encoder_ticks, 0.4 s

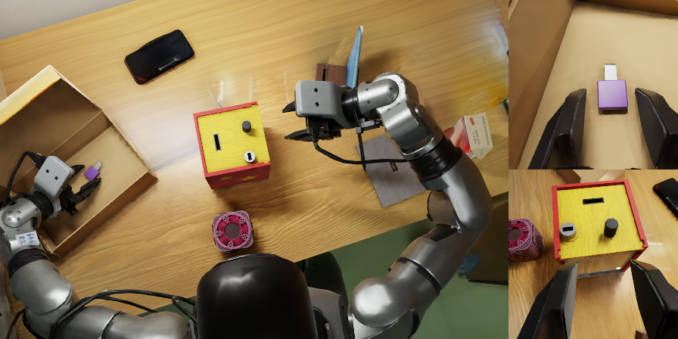R joints -69 -64 34 2 44 38 72, 305 -80 195, 7 78 -62, 100 -10 0, 36. L joints -48 71 -70 57 -69 -22 -62, 312 300 15, 52 -56 -65, -72 -69 1, 35. Camera 97 10 942, 19 -3 -98, -15 -99 0
1263,1325,2432,2068,2544,2482,2864,36,1502,2857,1250,2695,1267,1799,1341,35

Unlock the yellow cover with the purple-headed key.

1263,1325,2432,2068,2544,2482,2864,36,1510,2850,1253,2706,1262,1793,1349,36
